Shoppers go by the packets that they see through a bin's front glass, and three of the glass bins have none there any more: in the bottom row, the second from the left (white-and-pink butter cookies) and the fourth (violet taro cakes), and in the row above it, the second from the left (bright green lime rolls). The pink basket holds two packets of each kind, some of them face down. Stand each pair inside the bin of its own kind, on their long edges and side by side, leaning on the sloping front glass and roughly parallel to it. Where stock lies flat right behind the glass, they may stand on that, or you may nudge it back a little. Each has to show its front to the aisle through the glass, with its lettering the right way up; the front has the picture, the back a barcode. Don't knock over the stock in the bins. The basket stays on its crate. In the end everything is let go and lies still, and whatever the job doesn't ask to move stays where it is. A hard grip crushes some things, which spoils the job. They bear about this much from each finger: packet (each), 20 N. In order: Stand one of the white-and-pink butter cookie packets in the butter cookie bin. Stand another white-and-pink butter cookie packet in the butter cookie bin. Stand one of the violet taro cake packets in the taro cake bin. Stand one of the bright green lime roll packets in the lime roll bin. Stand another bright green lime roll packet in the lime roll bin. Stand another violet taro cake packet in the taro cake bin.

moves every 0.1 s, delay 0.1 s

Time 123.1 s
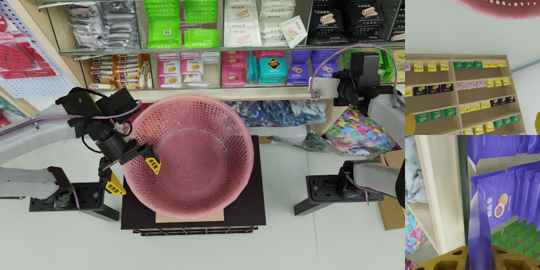C570 R596726372503580560500440580013 L459700292547562438586482547088

R499504503
R499504501499500500518
R499504500498500500518
R499505500498500500511
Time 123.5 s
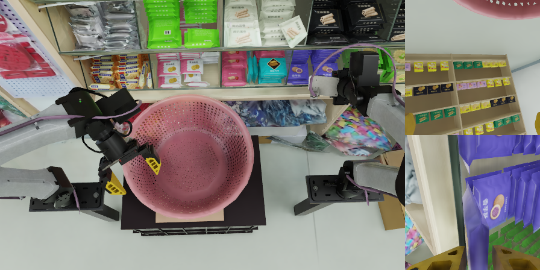C570 R596726373503579561500439579024 L459700292547562438586482547088

R499505500
R499504500
hold
R500499494497500500500
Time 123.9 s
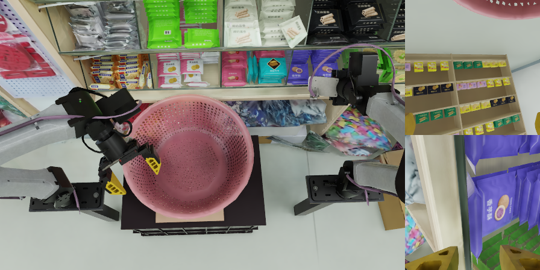C570 R596727373503580560500440580030 L459700292547562438586482547088

R500498487495500500500
R500491477494500500500
R500482470495500500500
R500474468499500500500
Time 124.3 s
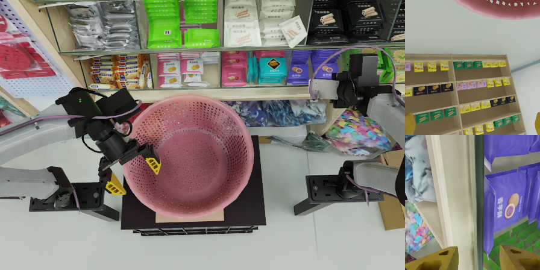C570 R596727369503582557500443582030 L459700292547562438586482547088

R499473468501500500500
R499481473501500500500
R498489477500500501500
R498498483
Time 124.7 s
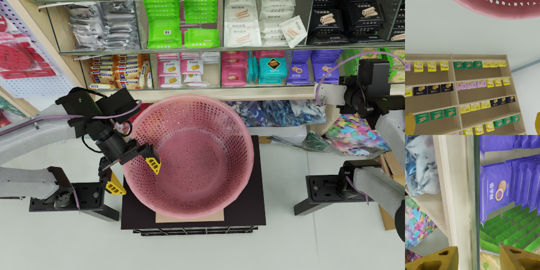C570 R596717362503578562500438578030 L459700292547562438586481547088

R498503488497500501500
R498505491497500501500
R498505493
R498504493
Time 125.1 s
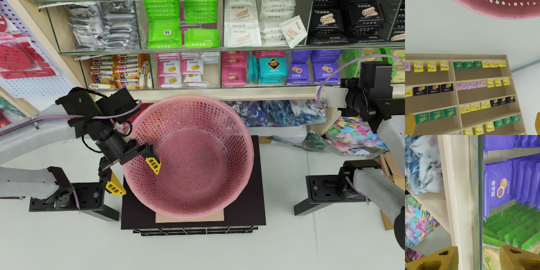C570 R597717360503579561500439579030 L459700292547562438586481547088

R498503494
R498502495
R499502497
R499501498
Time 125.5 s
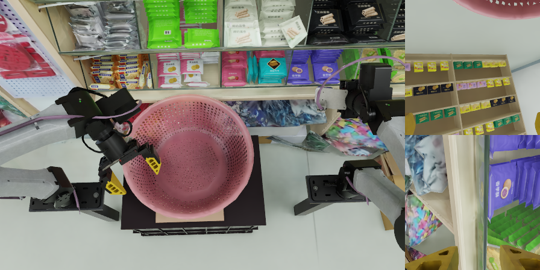C570 R596717359503580560500440580030 L459700292547562438586481547088

hold
hold
hold
hold
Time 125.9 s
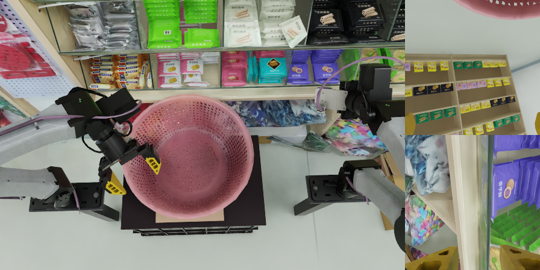C570 R596718359503580560500440580030 L459700292547562438586481547088

hold
hold
hold
hold
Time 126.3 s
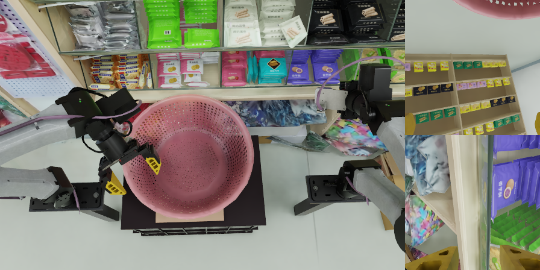C570 R596718359503580560500440580030 L459700292547562438586481547088

hold
hold
hold
hold
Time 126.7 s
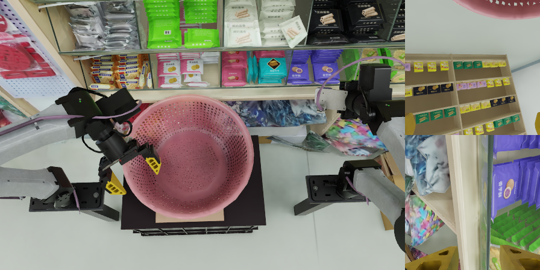C570 R596718359503580560500440580030 L459700292547562438586481547088

hold
hold
hold
hold
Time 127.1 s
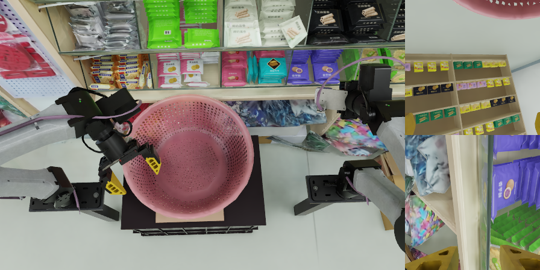C570 R596718359503580560500440580030 L459700292547562438586481547088

done
